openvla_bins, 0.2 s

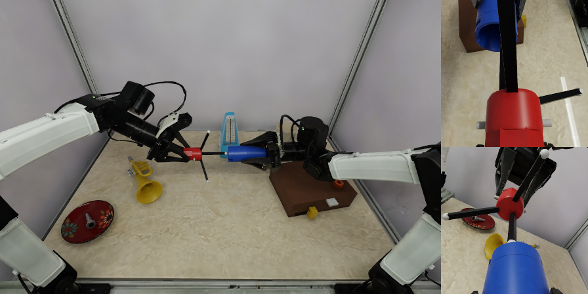R 72 17 610, -100 3 0, -3 -92 38, 47. L -98 17 588, 82 45 37, -1 64 -77, 34. Camera 659, 0 -77 -64

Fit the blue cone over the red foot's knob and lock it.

123 126 135 128 128 128 5 128 128 128 128 128 128 0
